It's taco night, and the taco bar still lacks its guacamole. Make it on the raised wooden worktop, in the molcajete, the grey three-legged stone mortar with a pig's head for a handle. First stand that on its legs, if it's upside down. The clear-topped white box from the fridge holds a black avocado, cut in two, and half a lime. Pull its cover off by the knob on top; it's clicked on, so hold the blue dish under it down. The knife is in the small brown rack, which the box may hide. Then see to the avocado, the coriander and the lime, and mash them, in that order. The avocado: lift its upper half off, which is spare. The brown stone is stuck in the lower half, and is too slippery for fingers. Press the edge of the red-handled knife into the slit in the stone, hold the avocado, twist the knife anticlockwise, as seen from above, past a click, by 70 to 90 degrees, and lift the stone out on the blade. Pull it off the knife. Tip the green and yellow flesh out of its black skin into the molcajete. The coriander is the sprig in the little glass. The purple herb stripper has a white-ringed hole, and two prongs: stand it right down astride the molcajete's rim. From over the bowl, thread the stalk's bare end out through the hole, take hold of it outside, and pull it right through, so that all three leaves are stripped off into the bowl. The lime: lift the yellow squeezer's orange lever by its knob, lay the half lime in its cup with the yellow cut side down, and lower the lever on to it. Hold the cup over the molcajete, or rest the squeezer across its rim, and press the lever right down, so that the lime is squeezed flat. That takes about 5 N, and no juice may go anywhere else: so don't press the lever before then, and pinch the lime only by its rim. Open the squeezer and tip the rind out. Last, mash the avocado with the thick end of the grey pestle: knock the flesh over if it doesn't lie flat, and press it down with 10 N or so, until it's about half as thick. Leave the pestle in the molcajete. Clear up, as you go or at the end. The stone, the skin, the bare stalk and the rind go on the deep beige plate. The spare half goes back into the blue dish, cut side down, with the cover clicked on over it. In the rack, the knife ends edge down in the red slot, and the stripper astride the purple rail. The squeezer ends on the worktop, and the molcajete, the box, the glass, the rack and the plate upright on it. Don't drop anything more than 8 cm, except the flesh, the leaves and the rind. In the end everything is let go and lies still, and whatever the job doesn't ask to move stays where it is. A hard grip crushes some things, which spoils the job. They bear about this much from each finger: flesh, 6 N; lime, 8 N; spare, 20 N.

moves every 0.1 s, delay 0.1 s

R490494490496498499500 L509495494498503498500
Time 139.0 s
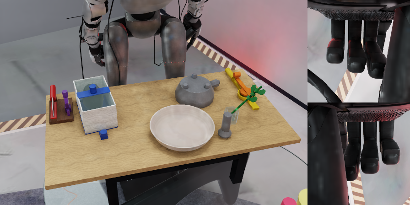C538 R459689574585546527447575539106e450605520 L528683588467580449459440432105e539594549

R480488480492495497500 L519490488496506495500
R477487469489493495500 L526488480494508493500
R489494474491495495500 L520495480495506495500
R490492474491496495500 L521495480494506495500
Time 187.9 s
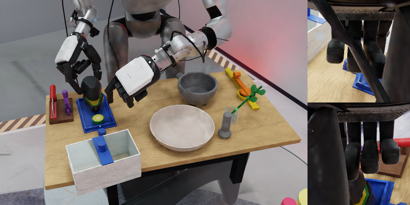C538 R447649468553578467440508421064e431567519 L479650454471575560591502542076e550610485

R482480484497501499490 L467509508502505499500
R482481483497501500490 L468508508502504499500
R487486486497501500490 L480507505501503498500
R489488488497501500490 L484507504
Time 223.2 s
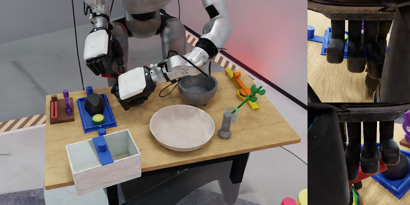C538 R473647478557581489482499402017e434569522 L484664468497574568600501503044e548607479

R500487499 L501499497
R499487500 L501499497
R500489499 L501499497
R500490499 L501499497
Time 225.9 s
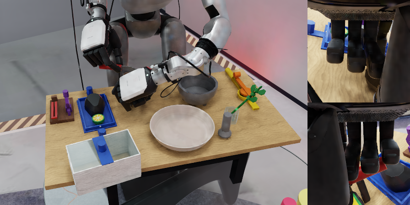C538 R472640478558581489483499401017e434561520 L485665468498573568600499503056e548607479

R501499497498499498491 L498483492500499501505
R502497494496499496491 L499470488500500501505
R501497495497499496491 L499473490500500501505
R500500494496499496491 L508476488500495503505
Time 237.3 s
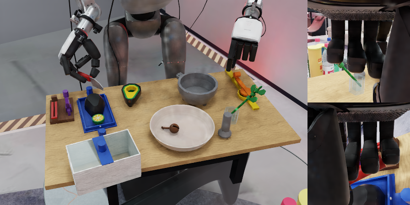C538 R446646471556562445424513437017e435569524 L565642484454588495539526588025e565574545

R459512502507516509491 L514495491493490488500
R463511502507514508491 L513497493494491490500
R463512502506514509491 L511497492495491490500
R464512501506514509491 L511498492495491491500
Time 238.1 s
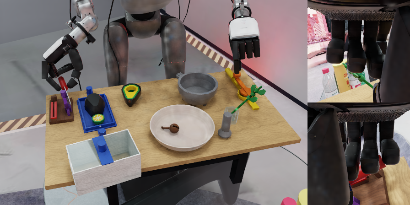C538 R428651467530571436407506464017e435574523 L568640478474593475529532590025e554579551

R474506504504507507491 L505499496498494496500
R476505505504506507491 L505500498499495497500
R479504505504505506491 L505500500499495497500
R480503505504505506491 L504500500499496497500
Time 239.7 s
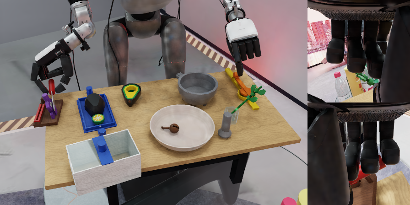C538 R418654466514576436403499477017e435579523 L570640475484594469523534591025e548583552

hold
hold
hold
hold
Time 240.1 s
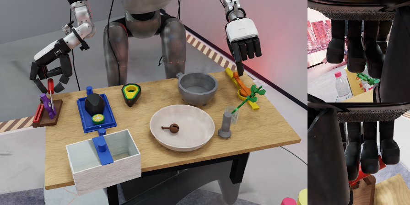C538 R418654467514576436403499477017e435579523 L570639475484594469523534591026e548583552

R502500500
R503500501
R504500501
R505500501
R506499501
R506499500
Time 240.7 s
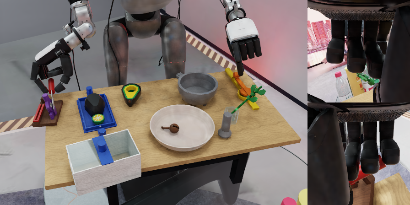C538 R418654467514576437403499477017e435579523 L570639475484594469523534591026e548583552

R507499500
R506499500e507502506
R505499500e507502506
R504499498
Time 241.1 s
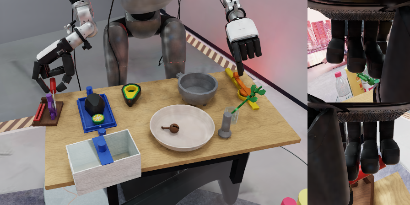C538 R419653468513576437403499478017e436579524 L570639475484594469523534591026e548583552

R504499496
R503499497
R503500497
R503500497
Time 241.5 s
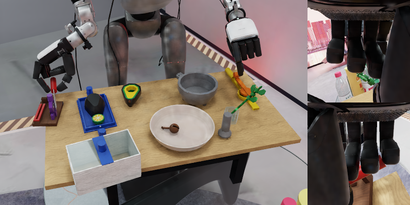C538 R420653468514576437403499477017e437579525 L570639475484594469523534591026e548583552

R502500498
hold
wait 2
R503499505500501500491
R505497510499503500491
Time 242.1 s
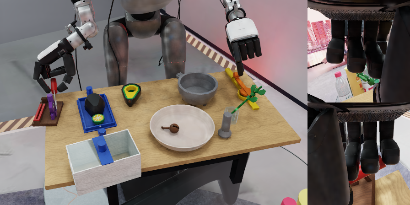C538 R421653467514576437403499477017e438579525 L570639475484594469523534591026e548583552

R503497520499506501491
R500498527499508501491
R499500531499509502491
R498500532499510502491e525496515
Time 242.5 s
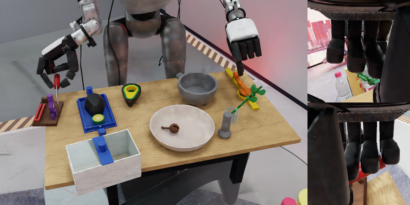C538 R421652475508574434401498485017e442578528 L570639475484594469523534591026e548583552

R487500522499510501491e517498510
R474500511500510500491
R469501497501508500491
R469500493501508501491
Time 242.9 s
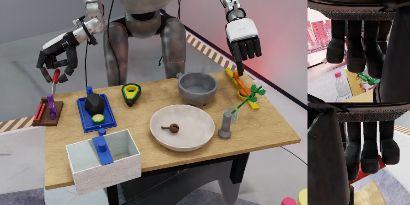C538 R417652479500573432400497496017e446578531 L570639475484594469523534591026e548583552

R480501483501505500491
R487500477501503501491
R493500481
R494500485
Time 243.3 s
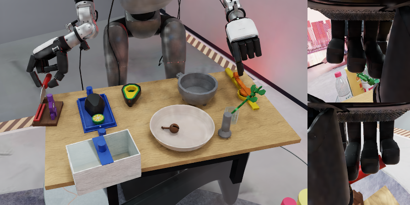C538 R411653472498573432400498501017e442582528 L570639475484594469523534591026e548583552

R495499487e500511497
R496499486e501512497
R495498489
R496500491
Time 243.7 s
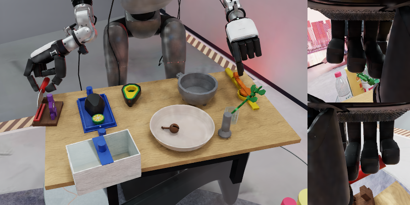C538 R411653467497574433400497502017e441586526 L570639475484594469523534591026e548583552

R496498492
R497501495
R497504497e505508500
R497506497e506510501
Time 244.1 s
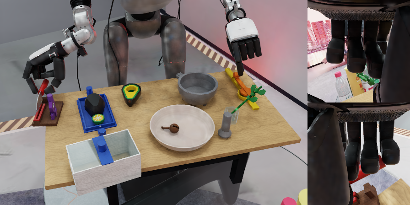C538 R411654465497574433400498502017e440588525 L570639475484594469523534591026e548583552

R495504498
R495501499
R496499500
R497498500
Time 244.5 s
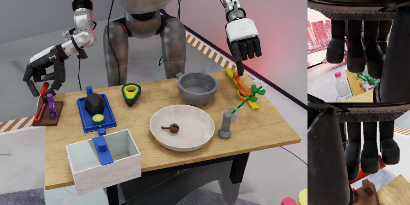C538 R411656465497574433400498502017e442590525 L570639475484594469523534591026e548583552

R497498500
R497498500
R497499500
R498499500
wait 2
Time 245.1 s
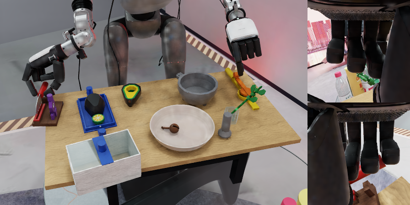C538 R410655465496574433400497502017e442591525 L570639475484594469523534591026e548583552

hold
R500502500
R500504500
R500505500
R501506500
R502507500
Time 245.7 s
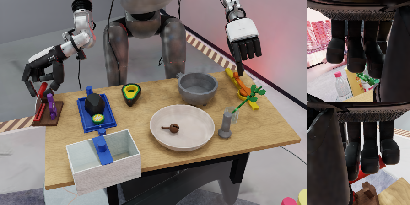C538 R409656465496574433400496502017e442591525 L570639475484594469523534591026e548583552

R502507500
R502505500
R503503500e505503502
R503503500e505503502
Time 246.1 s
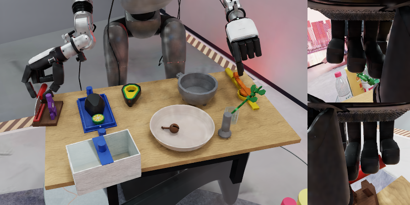C538 R409657464495574433400495502017e442592525 L570639475484594469523534591026e548583552

R503503500
R503503501
R503503500
R502503500
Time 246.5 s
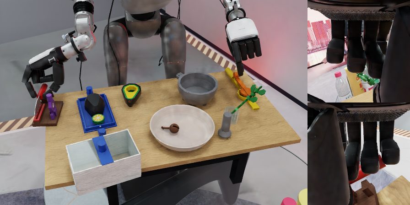C538 R409657464495574433400495502017e443593525 L570639475484594469523534591026e548583552

R502503501
R502502501
R502502501
R502502500
R502502501
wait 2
R502501500
R503500499
R504500499
R505500498
R504500498
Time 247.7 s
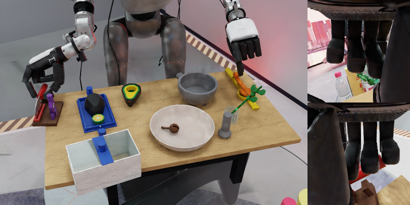C538 R409657464495574433400495502017e443593525 L570639475484594469523534591026e548583552

R503499498
R498495498
R496493497498501502490
R496493497497501502490
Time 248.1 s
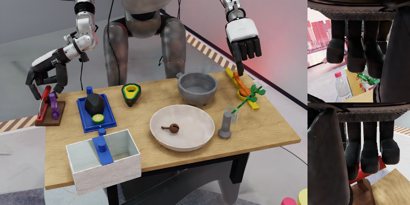C538 R412659465498576434400498501017e444593525 L570639475484594469523534591026e548583552

R496493497497501502490
R496494497498501502490
R496495499
R496496500
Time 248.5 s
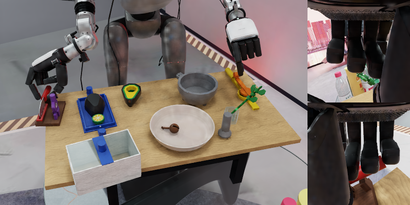C538 R412659464497574433400498502017e444593525 L570639475484594469523534591026e548583552

R497497499
R497498500
R498499500
R498499500
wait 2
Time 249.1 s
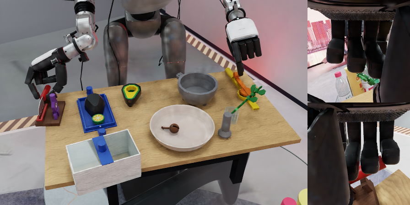C538 R412658464497574433400497502017e443593525 L570639475484594469523534591026e548583552

hold
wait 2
R502501500500498500490
R504502501500497500490
R505503500500495500490
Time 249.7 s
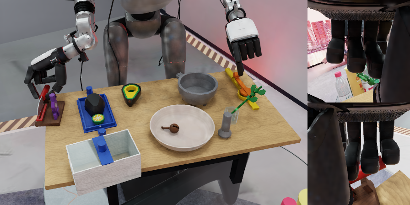C538 R411658464497574433400497502017e443593525 L570639475484594469523534591026e548583552

R507504500500495500490
R509505500500494499490
R511505500500494499490
R512505501501493499490
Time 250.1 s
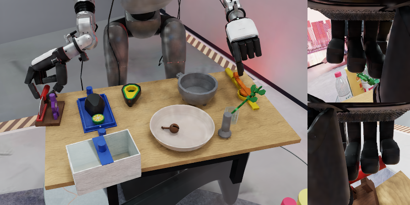C538 R412658464499573432400495496017e443592526 L570639475484594469523534591027e548583552

R514506500501492498490
R513506500501494497490
R514507500501494497490
R516507500501493497490
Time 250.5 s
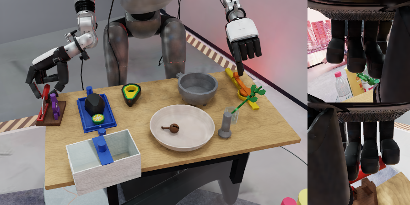C538 R413657464501573432401493491017e443590526 L570639475484594469523534591027e548583552

R515507499501493496490
R516508500501493496490
R516508500502492496490
R514508501502494497490
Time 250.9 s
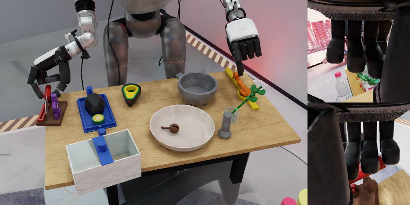C538 R415658464506573432401494485018e443589527 L570639475484594469523534591027e548583552

R511507502502496497490
R506504501
R505504501
R505504501
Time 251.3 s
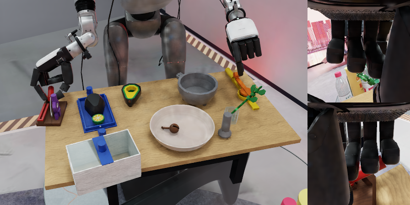C538 R417659464509574433402495481018e443589527 L570639475484594469523534591027e548583552

R505503501
R504502501
R503502500
hold
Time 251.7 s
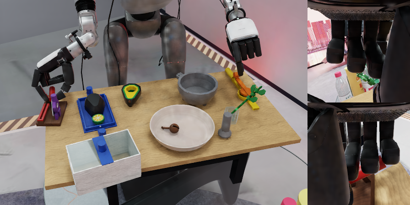C538 R418659464511574434402497480018e443589527 L570639475484594469523534591027e548583552

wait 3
R502501501
R505502501
R509502502
R511502502
R513502502
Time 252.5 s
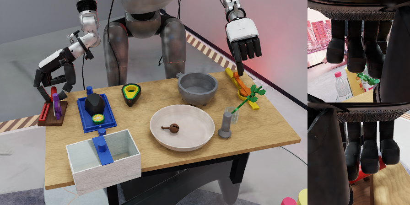C538 R420660465510574434402496481018e444589527 L570639475484594469523534591027e548583552

R514501501
R515500501
R515500501
R506497499
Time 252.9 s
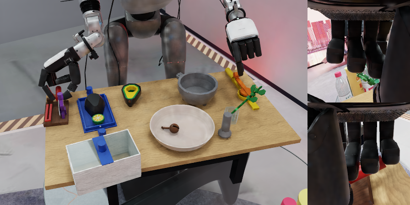C538 R423660466510574434402496481018e445590528 L570639475484594469523534591027e548583552

R498494498
R494486497
R492480497
R495484497
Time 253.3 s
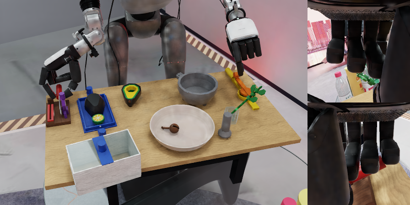C538 R423657466511575434402497480018e445588528 L570639475484594469523534591027e548583552

R498492496
R500498497
R499499499
R499498498
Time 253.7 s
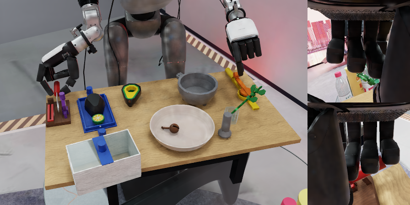C538 R423655466511575434402497480018e444586528 L570639475484594469523534591027e548583552

R499498498
hold
hold
hold
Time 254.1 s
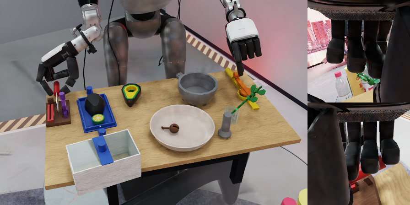C538 R422655465511574434402497480018e444586528 L570639475484594469523534591027e548583552

hold
R494500499
R490500499
R489501499
R490502500
R490502499
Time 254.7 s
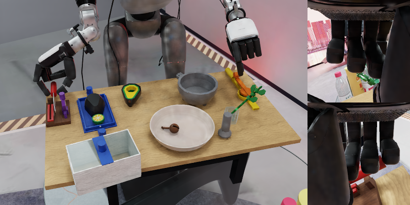C538 R420655464511574434402497480018e443585528 L570639475484594469523534591027e548583552

R490502499500499500490
R493501499
R494502499
R494504499
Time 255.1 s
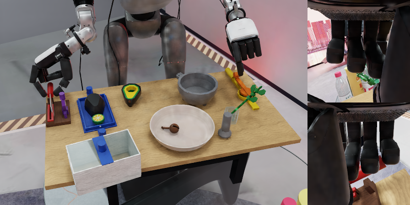C538 R418655464512574434402497479018e442585527 L570639475484594469523534591027e548583552

R494503500
R496502500
R498501500
hold
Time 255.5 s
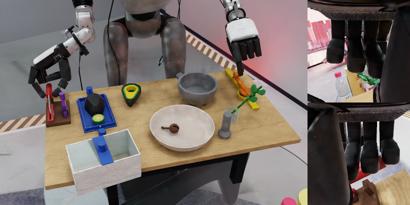C538 R417656464512574434402497479018e441585527 L570639475484594469523534591027e548583552

hold
hold
R498502500
R497503500
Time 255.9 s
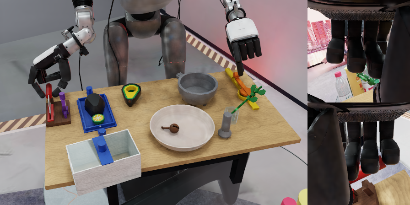C538 R416656464512574434402497479018e441586527 L570639475484594469523534591027e548583552

R498505500
R499506500
R499507500
R500508501
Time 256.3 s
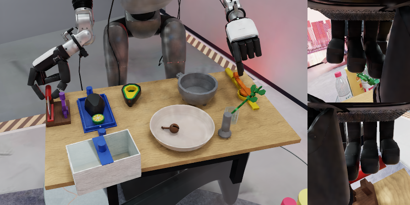C538 R416658463512574433402497480018e441587526 L570639475484594469523534591027e548583552

R500509502
R500509502
R500505501
R500503502
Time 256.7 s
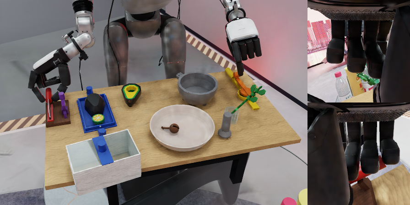C538 R415660463512574433402497479018e442589526 L570639475484594469523534591027e548583552

R501502502
R501502502
R501502502
R501502502
R501502502
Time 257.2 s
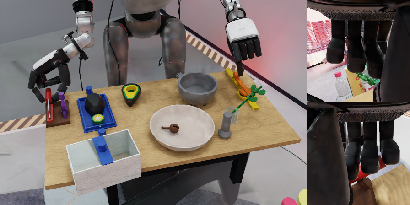C538 R415660463512573433402497479018e442589526 L570639475484594469523534591027e548583552

R501502502
R501502502
R501502502
R501502502
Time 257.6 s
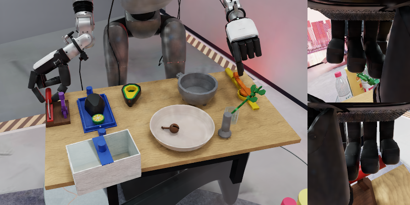C538 R415660463511574433402496479018e442589526 L570639475484594469523534591027e548583552

R500502502
R500501501
hold
R500501501
R500501501
R500501501500500500532
R500501501500500500532
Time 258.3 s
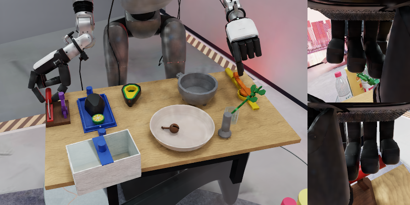C538 R416660463511573433402496479018e442589526 L570639475484594469523534591027e548583552

R500501501500500500519
R499496496498500501507
R499495495498500501505
R499496496498500501505
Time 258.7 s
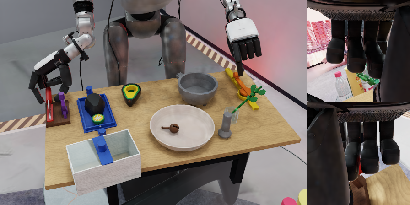C538 R416661465512575435402498479031e442589526 L570639475484594469523534591027e548583552

R500497497499500501505
R499482501
R499468504
R502459506499496499500
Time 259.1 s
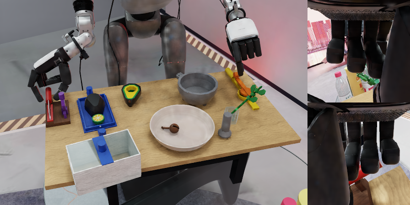C538 R415658465511575435402496479031e442586527 L570639475484594469523534591027e548583552

R505460506499493499500
R510472506499486498500
R514483505499480499500
R515491506500477499500
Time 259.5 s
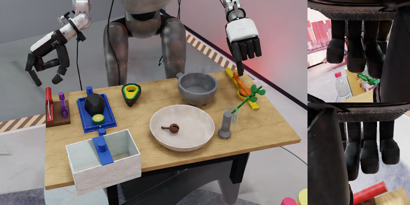C538 R417645468520575437406497466031e442571529 L570639475484594469523534591027e548583552

R516495510501476499500
R516497511502476499500
R515498512502476499500
R514498512502477499508
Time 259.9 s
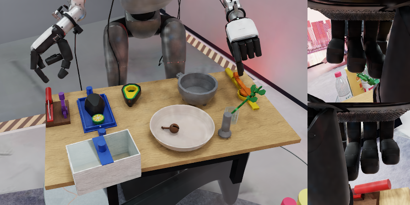C538 R423644471538575446419498441032e441566528 L570639475484594469523534591027e548583552

R512498512502477499508
R512498512502477500515
R511498512502477500513
R511499511502478500521
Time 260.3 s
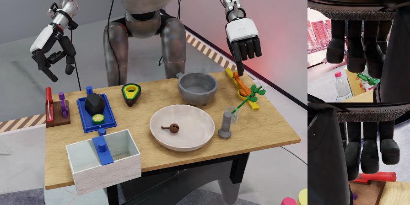C538 R427643473551575459437500422040e439565526 L570639475484594469523534591027e548583552

R511499509502478499517
R511499509502478500517
R510500508502478500511
R511500507502479500509
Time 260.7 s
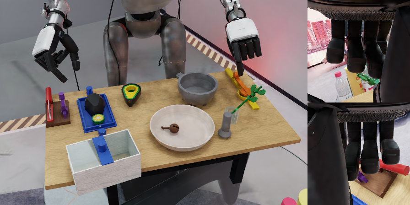C538 R434643475563575479466502406060e434567522 L570639475484594469523534591028e548583552

R511501506502479500506
R511500505501479500505
R511501504501478500500
R511501503501479500500
